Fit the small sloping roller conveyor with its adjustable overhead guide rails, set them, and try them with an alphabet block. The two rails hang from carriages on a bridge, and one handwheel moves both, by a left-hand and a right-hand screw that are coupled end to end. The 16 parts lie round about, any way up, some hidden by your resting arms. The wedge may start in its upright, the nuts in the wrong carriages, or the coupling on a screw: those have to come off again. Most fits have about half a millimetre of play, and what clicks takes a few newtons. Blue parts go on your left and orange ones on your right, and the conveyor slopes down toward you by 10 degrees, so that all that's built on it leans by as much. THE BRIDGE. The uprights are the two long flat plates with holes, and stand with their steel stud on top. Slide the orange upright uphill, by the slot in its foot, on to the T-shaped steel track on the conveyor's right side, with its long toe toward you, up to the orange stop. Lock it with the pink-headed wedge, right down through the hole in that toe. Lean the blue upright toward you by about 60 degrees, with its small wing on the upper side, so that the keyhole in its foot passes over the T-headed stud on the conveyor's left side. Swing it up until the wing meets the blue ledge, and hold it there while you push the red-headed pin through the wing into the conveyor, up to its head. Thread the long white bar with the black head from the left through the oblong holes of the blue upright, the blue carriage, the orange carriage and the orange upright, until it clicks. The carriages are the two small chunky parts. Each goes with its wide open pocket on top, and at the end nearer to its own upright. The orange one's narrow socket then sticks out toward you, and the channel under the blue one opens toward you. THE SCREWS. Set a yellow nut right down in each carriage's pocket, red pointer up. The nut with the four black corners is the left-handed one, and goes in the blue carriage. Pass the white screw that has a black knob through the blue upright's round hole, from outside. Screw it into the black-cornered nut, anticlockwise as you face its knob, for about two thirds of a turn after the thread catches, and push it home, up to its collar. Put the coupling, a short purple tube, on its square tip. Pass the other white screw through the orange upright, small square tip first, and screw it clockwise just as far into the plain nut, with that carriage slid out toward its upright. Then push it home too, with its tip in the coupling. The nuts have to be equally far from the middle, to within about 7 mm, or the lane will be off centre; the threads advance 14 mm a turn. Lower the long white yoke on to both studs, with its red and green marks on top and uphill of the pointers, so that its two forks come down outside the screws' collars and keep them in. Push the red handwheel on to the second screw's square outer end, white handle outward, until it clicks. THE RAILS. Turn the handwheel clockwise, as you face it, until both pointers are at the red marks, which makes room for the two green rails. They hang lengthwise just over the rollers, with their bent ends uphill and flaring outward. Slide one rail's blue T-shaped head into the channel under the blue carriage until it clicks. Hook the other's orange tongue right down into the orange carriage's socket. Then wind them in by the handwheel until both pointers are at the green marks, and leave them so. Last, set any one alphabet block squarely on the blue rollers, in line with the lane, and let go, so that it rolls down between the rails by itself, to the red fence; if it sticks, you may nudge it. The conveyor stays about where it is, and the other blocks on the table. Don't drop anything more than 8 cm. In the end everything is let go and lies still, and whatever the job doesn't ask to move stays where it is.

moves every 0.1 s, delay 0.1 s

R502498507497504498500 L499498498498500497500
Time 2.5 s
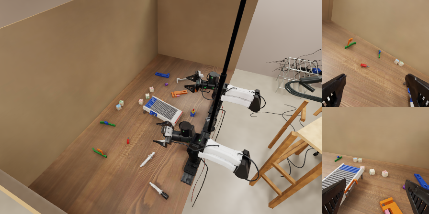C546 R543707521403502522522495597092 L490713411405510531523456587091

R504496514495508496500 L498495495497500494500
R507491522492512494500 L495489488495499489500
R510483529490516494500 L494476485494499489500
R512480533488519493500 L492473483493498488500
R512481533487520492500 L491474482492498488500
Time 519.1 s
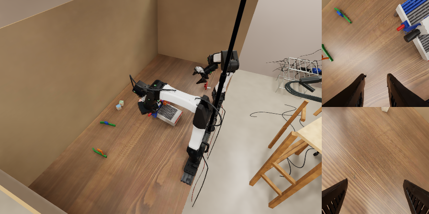C546 R572732562431572505480474594086 L475697432474592530587509548032

R533509506494510498500 L503496476505482502500
R534509504494511499500 L505498476505482501500
R536509502493512500500 L505500475506481501500
R531509501494510500500 L505501477506483501500
R532509499494510501500 L506502476506481502500
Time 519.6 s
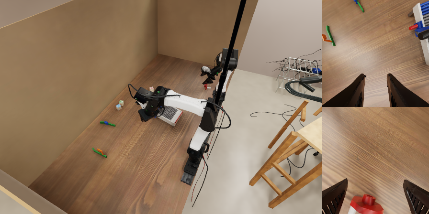C546 R588736563433574510499486599086 L475699421467590527573506568032

R534509497493512502500 L507505473506479502500
R526508498496509502500 L508504479505483501500
R525509495496509502500 L508505479506482501500
R526508493494510503500 L507507479506482502500
R523508493495509503500 L508507481505484502500
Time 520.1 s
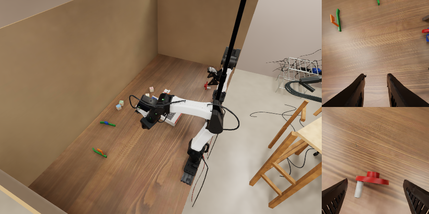C546 R601739562433573515518496598086 L477703411460589524555502583032

R509511497496506502500 L508506483505485502500
R498513498497503502500 L507507484505486502500
R493515498497503503500 L507507484504487502500
R490515495495504504500 L506506488504489502500
R488511492494503504500 L505502493503493502500
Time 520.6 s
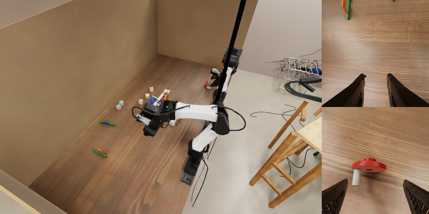C546 R604743563434573518523496597086 L479707405456587521542499591032

R489507492495502504500 L505502494502494502500
R490505493496501504500 L504501495502495502500
R490505493497500504500 L504502494501495502500
R490505493498500504500 L504503493501495502500
R490504493498500503500 L504503493501495502500
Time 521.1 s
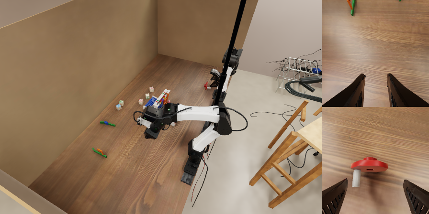C546 R603744563434573518525499597086 L480709403455587519536498593032

R491502495498500503500 L504502494501496502500
R495500498 L503500497501497502500
R497500500 L503498499501498502500
L502497499
L502497499
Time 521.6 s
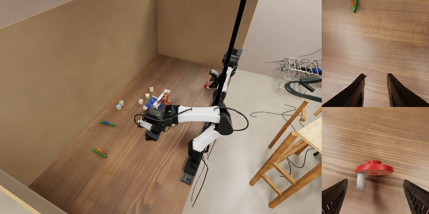C546 R601745562432572517525501597086 L481711401454587518534498594032

L502497500
L502497500
L502497500
hold
hold
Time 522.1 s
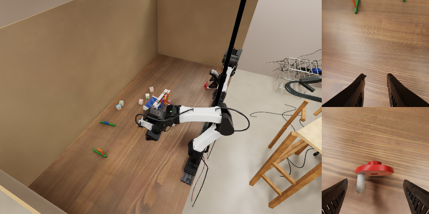C546 R601745562432571517525501597086 L481710401453586519533498594032

hold
hold
R494504501500500501500
R489508503500501503500
R489506502499501503500
R490506501498502503500
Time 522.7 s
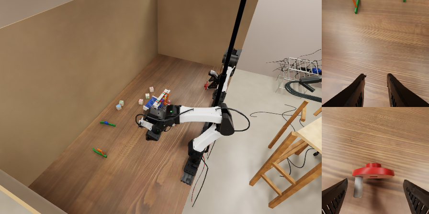C546 R598747562431570517524501597086 L481710401453586519533498594032

R491505502
R491506501
R492505500
R493505500499500501500
R493505501
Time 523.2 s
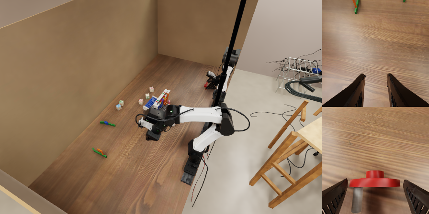C546 R595750562431570517525501597086 L481710401453586519533498594032

R495504501
R498503500500500500500
R501502499499500499500
R501501499499500499494
R501501500500500499494
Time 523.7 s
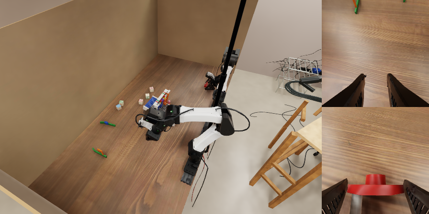C546 R594751563431570516524502597083 L481710401453586519533498594032

hold
hold
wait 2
R501501500500500499493
R501501500500500499493
hold
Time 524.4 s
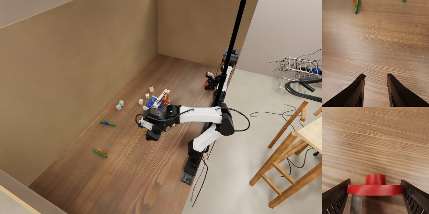C546 R594751563431570516524501597075 L481710401453586519533498594032

hold
hold
hold
R501500500500500499460
R501500500500500500460
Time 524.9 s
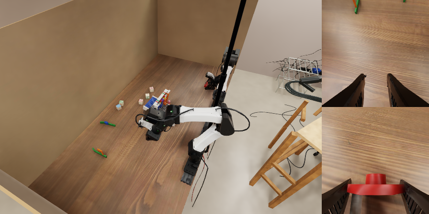C546 R594752562431571516524502597068 L481710401453586519533498594032

R500500500500500500460
R500499500500500500460
R500499500500500500460
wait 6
R500485504502499499490 L504502510501502502500
R500471508504498499490 L508503521503503503500
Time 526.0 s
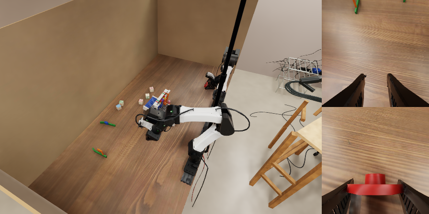C546 R594750561431571515524503597068 L481710402451585519534498594032

R501468512506498498490 L510504521503503502500
R492472517508493498490 L512505526504502502500
R478479513506488500490 L514508531505501504500
R475483511504487500490 L515508531506501504500
R474485510504486501490 L515509531506500504500
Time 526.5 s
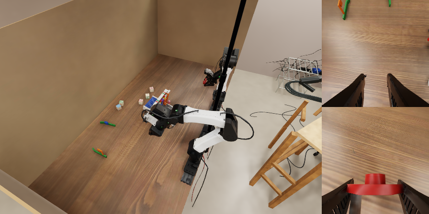C546 R588743564431572510512498599068 L486712414447581527541496591032

R472486508503486501490 L515509533505501504500
R471489507503486501490 L516510532504501504500
R469490505502486501490 L515510531504501505500
R468489503502486502490 L515509532505501505500
R468488502502486502490 L515510531504501505500
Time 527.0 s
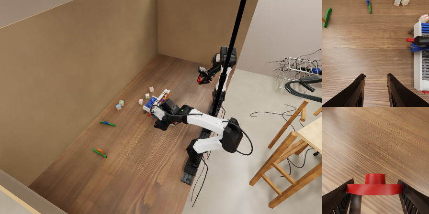C546 R574739564431572496488493599068 L493715432443572539551494586032

R468488501502486502490 L515512531503501505500
R467488499502486502490 L515513531502501504500
R467488498502486502490 L515515531502502504500
R477490500502491502490 L509514519
R476490499502491502490 L510515519500500502500
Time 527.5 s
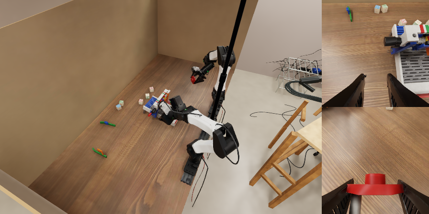C546 R562736562432572485469491595068 L500718446441565548558493581032

R472489496502489502490 L512512525501502504500
R466487494502486503490 L516513533502504505500
R477490497501491502490 L511513519499502503500
R477491495501491502490 L511513519499501503500
R472489491501489503490 L513512525501502505500
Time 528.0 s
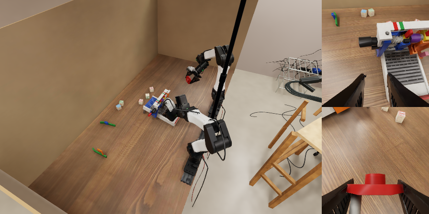C546 R553733558434572477456488589068 L505720457441558555564493576032

R466487487501486503490 L518514532502504505500
R465487485501486503490 L519517531500505506500
R465487483502486503490 L518517531500505506500
R466487481501485503490 L519517531499505507500
R467487479501486503490 L519517531499505507500
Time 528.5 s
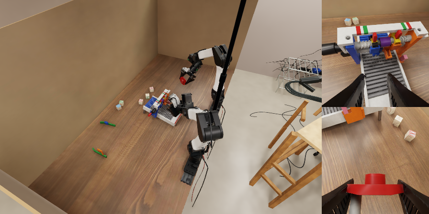C546 R538729548440572464436484575068 L514723475443547567573492568032

R468488479501486504490 L519515532500506508500
R469487477501486504490 L518512534501506508500
R477489485500491503490 L512510523498504507500
R477489482500490503490 L509508520499503505500
R475488477500488503490 L506500523503502505500
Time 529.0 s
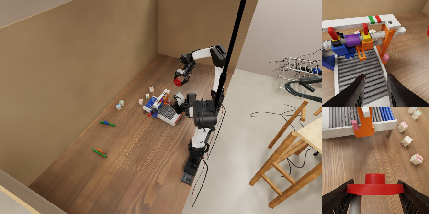C546 R528727538446572456424481562068 L520727485444540573578495562032

R473488474500487503490 L507500524504502504500
R476489475500488503490 L505501517501501503500
R481491479499490503490 L503500511
R486492486499493502490 L502497509
R489494489498495502490 L502497509
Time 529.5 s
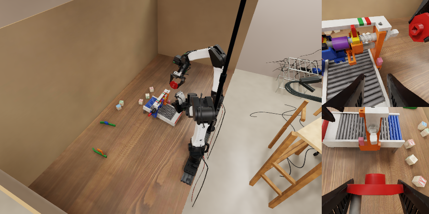C546 R521724528452572449416479550068 L521727489444537574579495561032

R491495490498496502490 L502497509
R490496489498497502490 L502498508
R489497490498498502490 L501499506
R491497493 L501500503
R492498494
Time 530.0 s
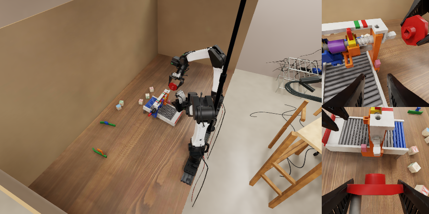C546 R519724524454571447414479546068 L521727490444537574579496561032

R493498493
R493499491
R495500489
R497500489
R498499492
